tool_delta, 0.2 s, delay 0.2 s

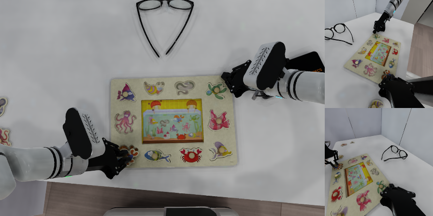R 124 830 269, -57 75 34, 51 0 86, 0. L -120 825 76, 54 84 12, 41 -13 -90, 12. Camera 852, -4 97 23, 100 4 0

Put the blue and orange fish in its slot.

R494498501500498500500 L502490500501500501488
